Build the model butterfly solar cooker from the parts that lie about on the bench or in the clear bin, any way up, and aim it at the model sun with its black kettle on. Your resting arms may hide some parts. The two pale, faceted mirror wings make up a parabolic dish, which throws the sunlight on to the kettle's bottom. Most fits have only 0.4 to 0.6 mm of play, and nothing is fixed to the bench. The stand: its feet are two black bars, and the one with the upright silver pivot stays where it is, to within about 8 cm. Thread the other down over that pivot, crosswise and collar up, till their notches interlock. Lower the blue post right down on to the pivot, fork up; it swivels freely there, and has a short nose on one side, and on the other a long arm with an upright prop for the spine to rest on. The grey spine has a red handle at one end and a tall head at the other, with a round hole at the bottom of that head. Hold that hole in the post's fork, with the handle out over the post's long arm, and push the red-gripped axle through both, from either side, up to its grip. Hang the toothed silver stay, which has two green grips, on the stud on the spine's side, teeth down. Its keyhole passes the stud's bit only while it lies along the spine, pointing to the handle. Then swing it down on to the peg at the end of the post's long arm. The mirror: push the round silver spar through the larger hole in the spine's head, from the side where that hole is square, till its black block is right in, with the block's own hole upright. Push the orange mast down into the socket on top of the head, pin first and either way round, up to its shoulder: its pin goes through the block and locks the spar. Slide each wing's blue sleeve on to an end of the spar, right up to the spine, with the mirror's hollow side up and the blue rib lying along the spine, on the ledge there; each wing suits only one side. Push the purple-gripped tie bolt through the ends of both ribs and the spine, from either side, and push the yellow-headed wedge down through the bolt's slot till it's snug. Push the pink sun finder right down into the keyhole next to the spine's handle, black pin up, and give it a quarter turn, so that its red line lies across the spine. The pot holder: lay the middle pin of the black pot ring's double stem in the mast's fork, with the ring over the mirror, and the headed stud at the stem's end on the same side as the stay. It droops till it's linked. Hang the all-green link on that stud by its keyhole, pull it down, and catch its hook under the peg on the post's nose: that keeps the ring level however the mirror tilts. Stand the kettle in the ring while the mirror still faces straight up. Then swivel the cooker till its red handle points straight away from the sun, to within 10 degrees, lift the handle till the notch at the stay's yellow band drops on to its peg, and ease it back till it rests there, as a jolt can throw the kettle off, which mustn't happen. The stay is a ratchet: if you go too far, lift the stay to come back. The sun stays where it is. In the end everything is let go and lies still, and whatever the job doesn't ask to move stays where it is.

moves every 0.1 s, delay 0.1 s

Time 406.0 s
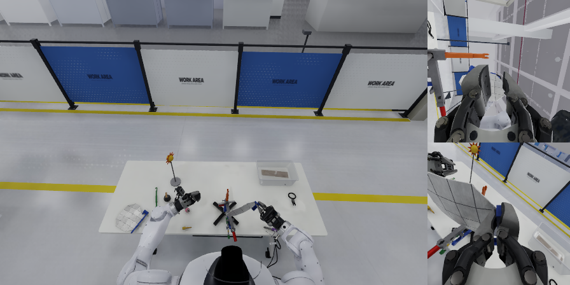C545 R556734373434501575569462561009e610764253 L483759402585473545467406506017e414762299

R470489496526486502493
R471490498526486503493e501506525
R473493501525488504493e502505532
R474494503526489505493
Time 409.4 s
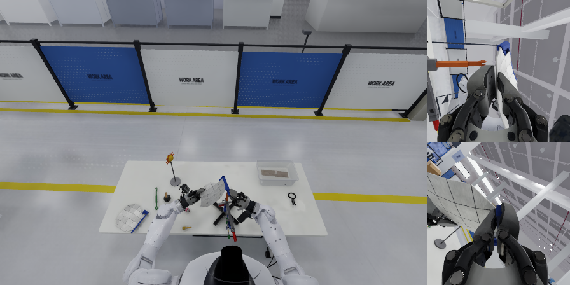C545 R521731386418450526557425535009e595771293 L491757406583470547464407504002e419763302

hold
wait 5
R499501500500500499514
R499501500500500499510
R499500499500500500508
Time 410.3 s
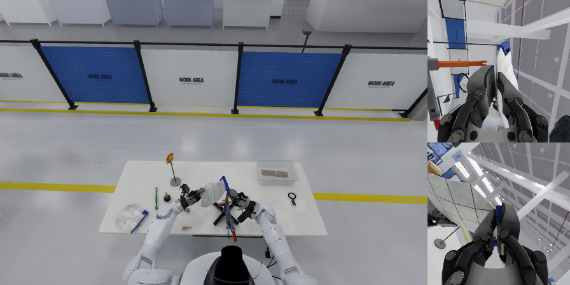C545 R521731386418450526557425534014e595771293 L491757406584471546466406504002e419763302

R500501499 L498498502
L498498502
L498498502
L498498501
hold
R506505498
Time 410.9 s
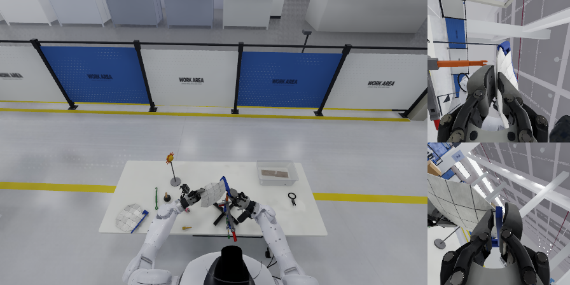C545 R521731386418450526557425534018e596771293 L491757406584471546465406504002e419763302

R512508497
R514508498
R509505500
R507504500
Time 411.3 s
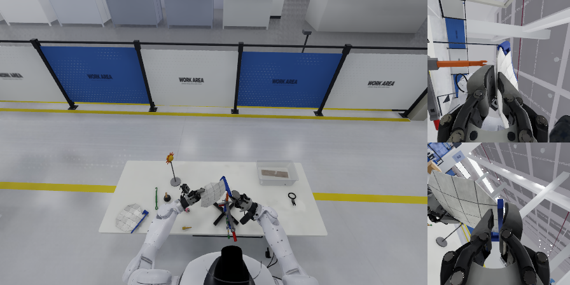C545 R524733384417450526556425535018e597771291 L491757406584471546465406504002e419763302

R508504499
R509505499
R508504499
R506503500
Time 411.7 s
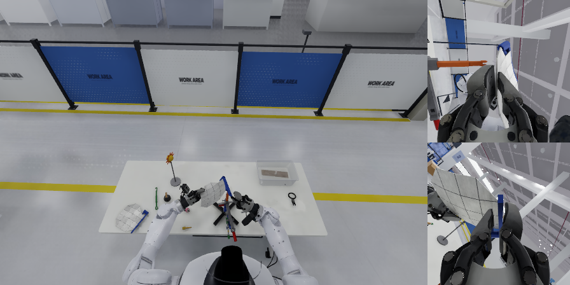C545 R527734383417450526556425535018e599771290 L491757406584471546465406504002e419763302

R506503500
R507504500
R506503501
R503501501
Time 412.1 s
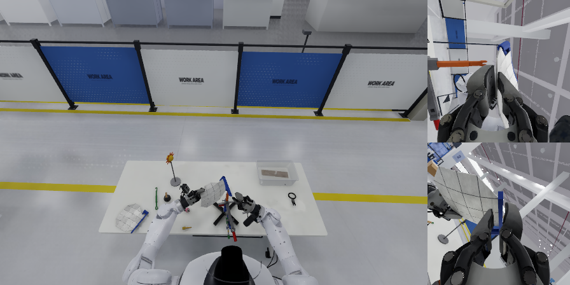C545 R528736383417450526556425535018e600771289 L491757406584471546465406504002e419763302

hold
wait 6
R513523505493504498500 L484509490500500506499
R526545509487508496500 L468518481501500513499
R532559510484510496500 L464523479501500522499
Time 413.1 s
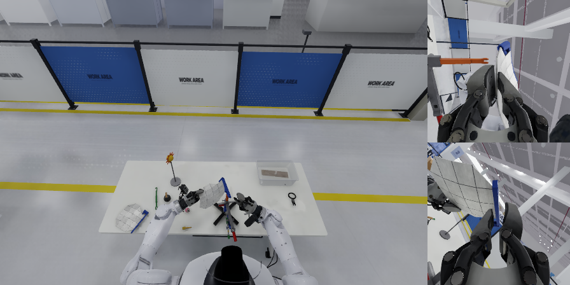C545 R532741384418453532557426537018e601771287 L487759404585475546470405504002e415762300

R533560510485509496500 L470520481501501527499
R533562510485509497500 L476515484503503529499
R534561511486510497500 L479514487503504529499
R532559510486510497500 L486515490503505529499
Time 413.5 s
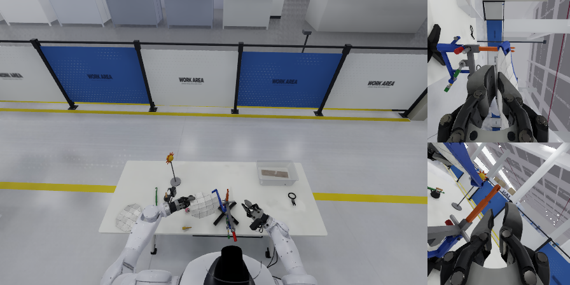C545 R545765388422465551559432544018e604771278 L475767397590507544507400501002e401752294

R531556510486510498500 L492515493503507529499
R523541507489507499500 L500517496502507526499
R515529504492505499500 L506518499502507523499
R507513502496503499500 L513517501501506516499e507503515
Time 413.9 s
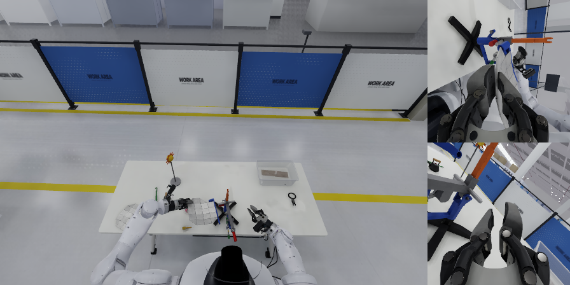C545 R556784391428477565563438548018e604771275 L472775395584540537545411496002e395744297

R502505500 L516514503500504509499e511508513
L516508503
L511504502
L505501502
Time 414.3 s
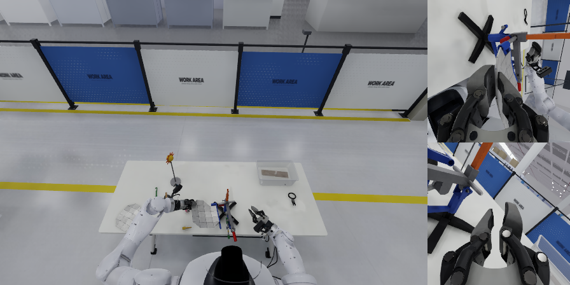C545 R558786392429479567563439548018e604771275 L477779395580550534555417493002e398746301

L502501501
hold
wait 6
L503501501
L506501502500499500499
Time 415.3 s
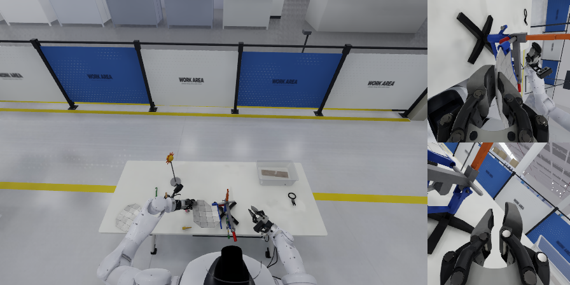C545 R557786392429479567563439548018e604771275 L479780395580550534555417493002e399746302

L505500501
L506499500
L507499501
L507499501
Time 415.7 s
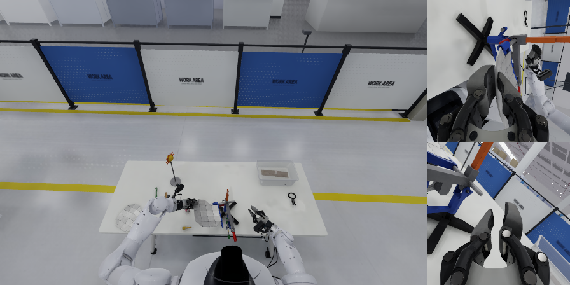C545 R557786392429479567563439548018e604771275 L480780396579550534555417494002e400747302

L507499501
L507500501
L507499501
L507499501
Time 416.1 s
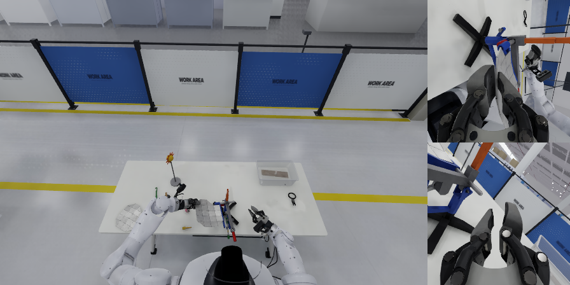C545 R557786392429479567563439548018e604771275 L483780396580550534555417494002e401748304

L507499501
L506499501
L507499501
L508500501
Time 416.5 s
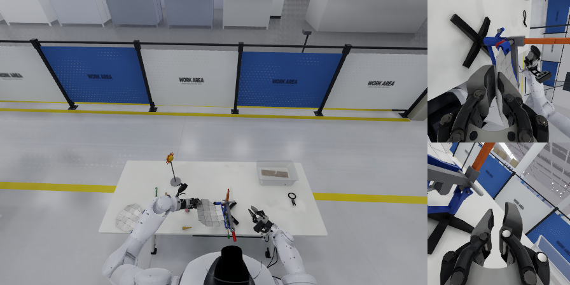C545 R557786392429479567563439548018e604771275 L485780397579550534555417494002e402748304

L507500500
L507500500
L508499501
L507499501
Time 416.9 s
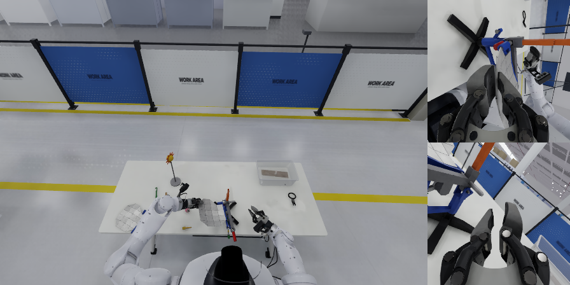C545 R557786392429479567563439548018e604771275 L488780397580550534555417494002e403749305

L507500501
L507500501
L506500501
L505500501
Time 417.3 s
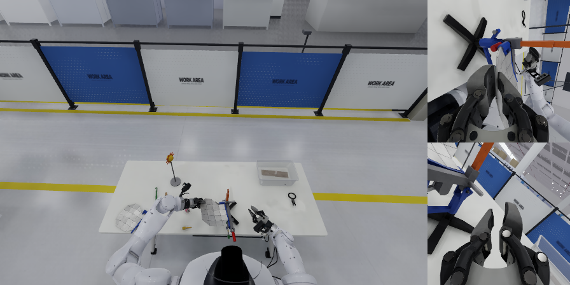C545 R557786392429479567563439548018e604771275 L490780398580550534555417493002e404750306

L504500501
L503500500
hold
hold
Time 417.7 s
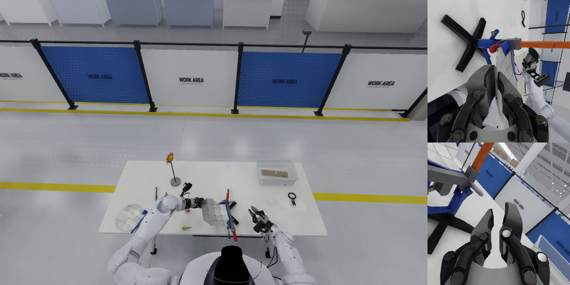C545 R557786392429479567563439548018e604771275 L491780398580550534555417493002e405750307

hold
L500500500500500500514
L500500500500500500510
L500500500500500500507
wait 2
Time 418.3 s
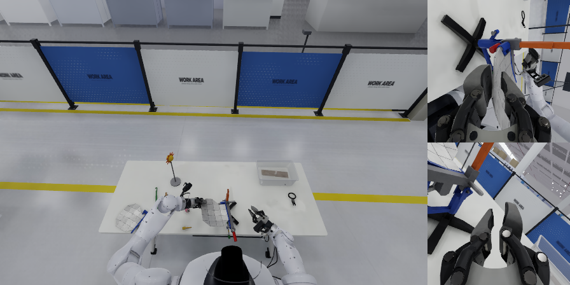C545 R557786392429479567563439548018e604771275 L491780398580550534555417493012e405750307

hold
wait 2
L492494501
L484489502
L480486504
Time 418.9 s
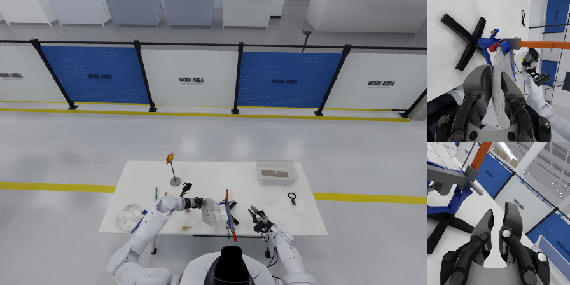C545 R557786392429479567563439548018e604771275 L490779398580550534555417494012e404749307

L482487503
L486491502
L490493502
L495497501
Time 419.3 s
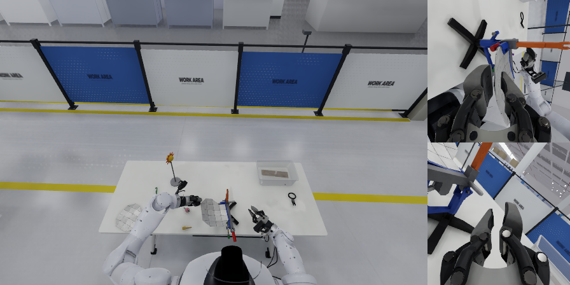C545 R557786392429479567563439548018e604771275 L485775399580550534555417493012e402747306

L497499501
L498500500
L497500500
L497500500
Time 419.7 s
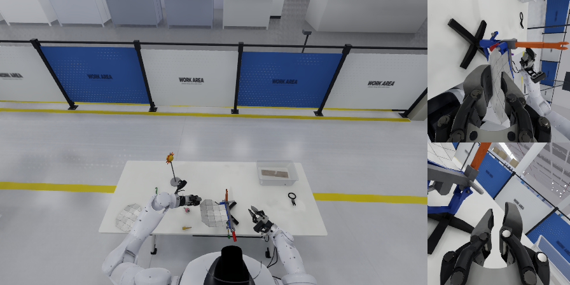C545 R557786392429479567563439548018e604771275 L484774399580550534555417493012e402747306

hold
hold
hold
L484490494506501497513
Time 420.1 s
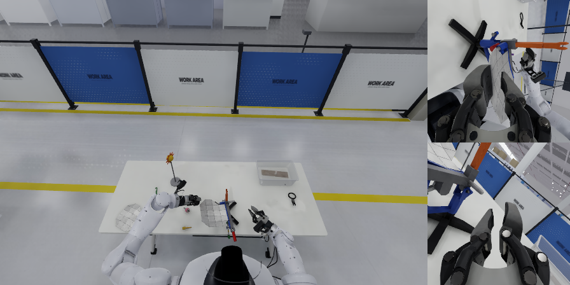C545 R557786392429479567563439548018e604771275 L483774399580550534555417493012e400746305

L469480488512503494513
L453477484515502495509
L448478480517502495500
L443483477519502497500
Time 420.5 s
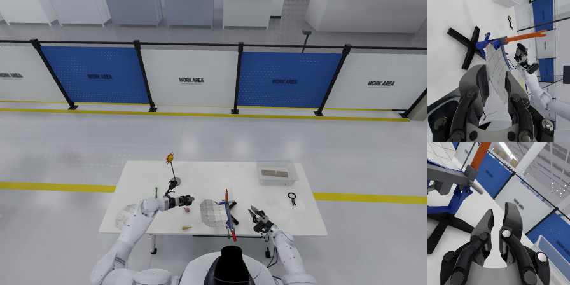C545 R557786392429479567563439548018e604771275 L471765394585535539546415475024e393741296

L441489476519501500500
L439498476518500504500
L438505476518499507500e487472466
L439518476516497513500e495486466
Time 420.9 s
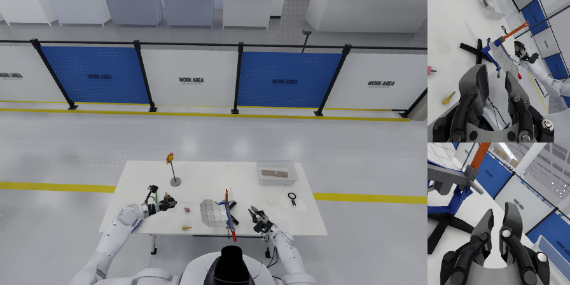C545 R557786392429479567563439548018e604771275 L447759386586522545545427449024e385730281

L441525478515496516500
L446531481512495519500
L448535485510493522500
L455535489507492524500
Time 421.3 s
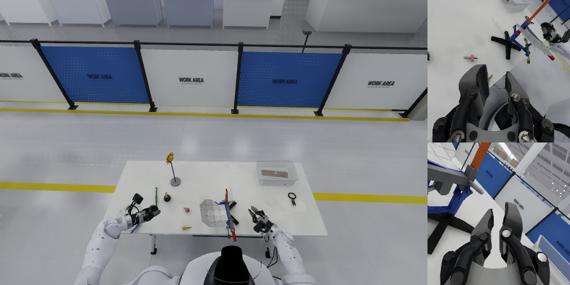C545 R557786392429479567563439548018e604771275 L424769378577533554564454438024e385730269

L461534493504492525500
L469531496501492526500
L473529498499492527500
L478528498496493527500
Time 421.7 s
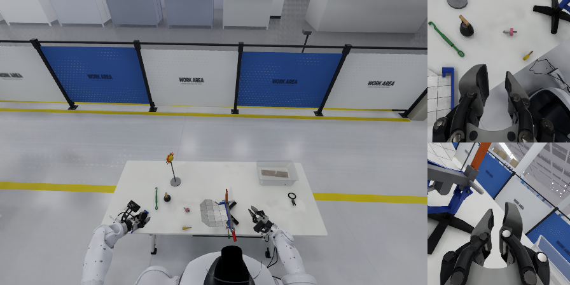C545 R557786392429479567563439548018e604771275 L408784376552557564582486445024e390737260

L480528499494494526500e498494498
L482529501493495526500e493490506
L482531501491495527500
L482533503490496525500
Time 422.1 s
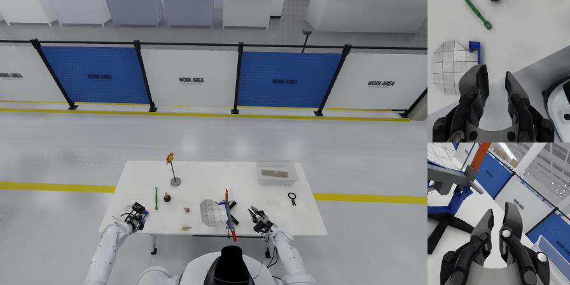C545 R557786392429479567563439548018e604771275 L397797376518577562588516454024e389735261

L480533506491497522500
L476537509493498516500
L473539512495499511500
L478530511497499506500
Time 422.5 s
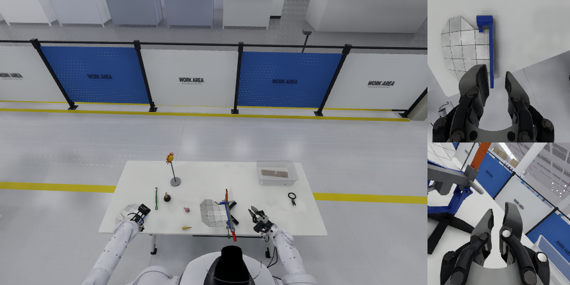C545 R557786392429479567563439548018e604771275 L387811379493585553582535455024e386733270

L486521510
L494510506
L499504502
L502500501
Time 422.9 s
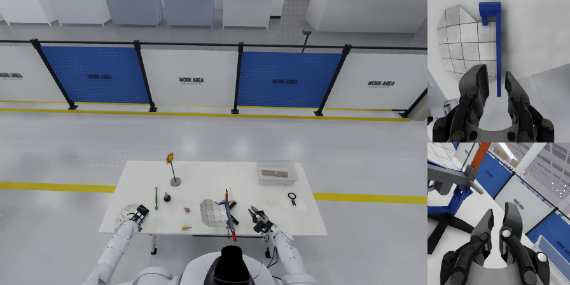C545 R557786392429479567563439548018e604771275 L382819381489585551582537455024e388737275

hold
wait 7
L498510504
L496519508
L495521508
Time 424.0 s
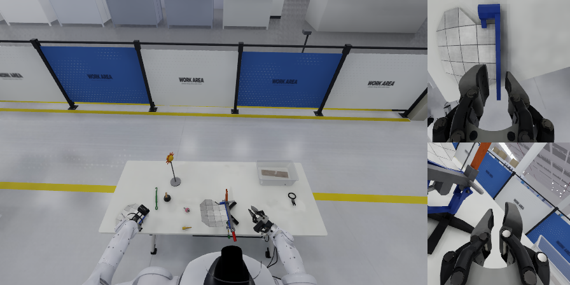C545 R557786392429479567563439548018e604771275 L382821382490585551581537455024e389739276

L495518509
L496513507
L497510505
L498506503
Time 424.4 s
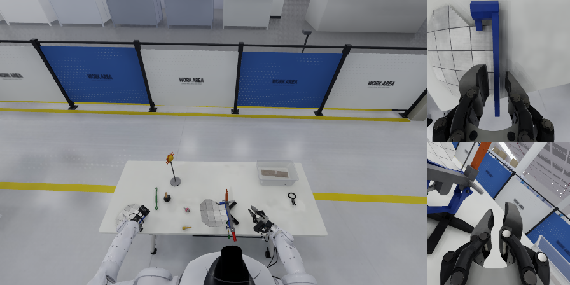C545 R557786392429479567563439548018e604771275 L380828385490585551581537455024e392744280

L498504502
L499502501501500500476
L499500501501500500476
L499500499500500500487
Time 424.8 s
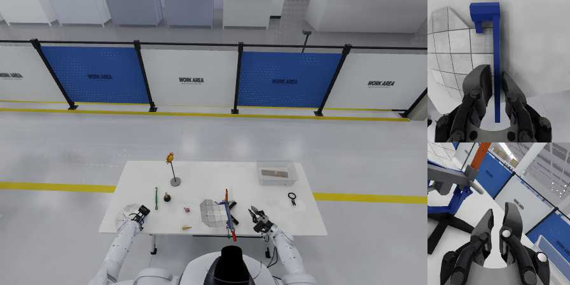C545 R557786392429479567563439548018e604771275 L380829386490585552581537455011e392745281

L499500499500500500493
L499500499500500500493
L499500499500500500493
L499490499
L499480499
L498475503
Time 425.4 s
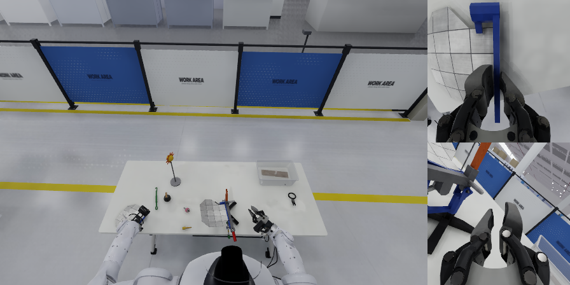C545 R557786392429479567563439548018e604771275 L380828385490585552582537455008e392744280

L498477504
L499484502
L499488502
L499493502
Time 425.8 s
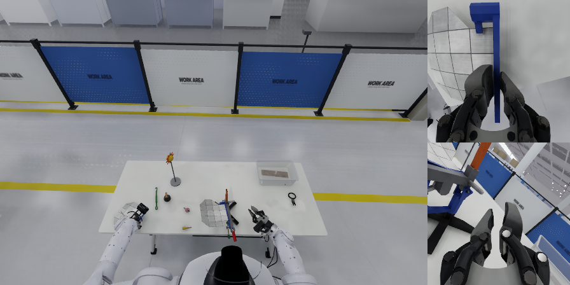C545 R557786392429479567563439548018e604771275 L380821385490585552581537455008e390741279

L499495502
L500497502
L499497502
L499497503
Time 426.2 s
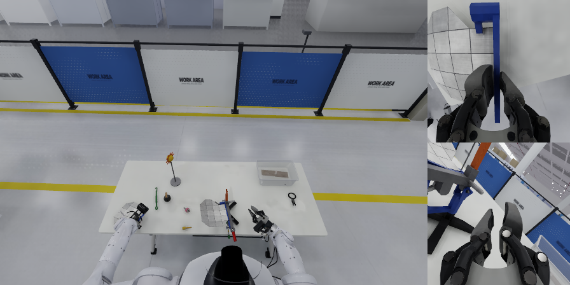C545 R557786392429479567563439548018e604771275 L380820385490585552581537455008e389740279

L499497503
L499497502
L499498501
hold
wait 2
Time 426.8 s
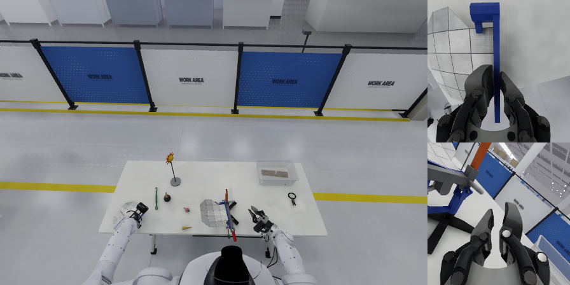C545 R557786392429479567563439548018e604771274 L380819386490585552581537455008e389739278

L507473501505497489493
L512446502511494478493
R502495487494498507500 L512432503513493476493
R503490473489497515500 L515437498511494475493
R503490473485496519500 L521442495509495473493
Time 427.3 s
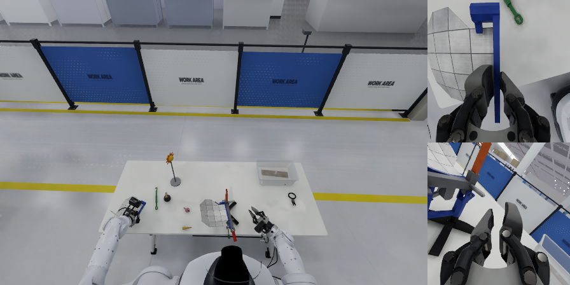C545 R558784388429477567567447552018e604771272 L386798387511576564593515466008e387734271

R500492480482496521500 L524443495508494472493
R498492485482495522500 L530445495505495471493
R497493486483495523500 L535446495504496470493
R497493488483495523500 L539448494502497470493
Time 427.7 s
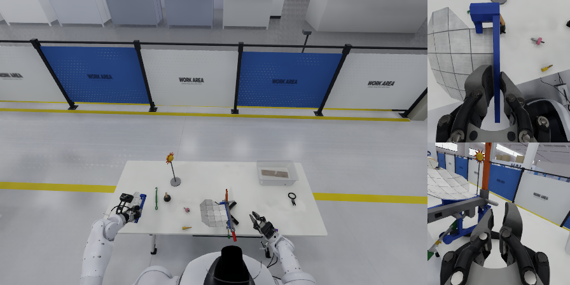C545 R557781380433472569574485566018e602771262 L398775385535561571594477473008e389737263

R495493489483495523500 L542451493500498470493
R494493490483495523500 L546454492498499471493
R493493490483494524500e508494490 L550456492496499471493
R492493491484494524500e516492494 L554459492494501472493
